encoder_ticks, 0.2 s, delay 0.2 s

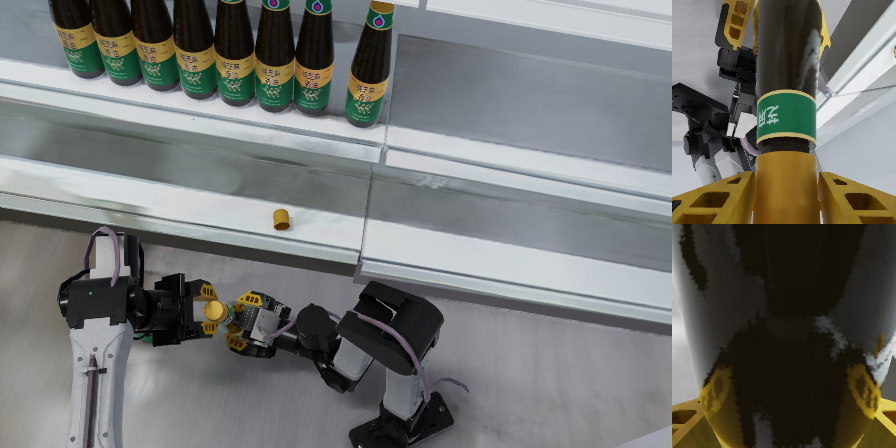R joints 31 101 12 79 -13 -24, 293 -7 105, 70 69 -17, 70 -62 36, 62. L joints -15 84 84 -74 43 -88, 252 43 268, 2 -71 -71, 91 -28 31, 32. Camera -130 81 1108, 46 -30 -84, -41 -91 10
2403,3202,2182,2951,1898,1774,62,1872,3001,3005,1205,2535,1051,32

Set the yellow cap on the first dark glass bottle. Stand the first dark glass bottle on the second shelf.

2400,3205,2184,2958,1893,1776,21,1867,2998,3007,1217,2521,1038,0
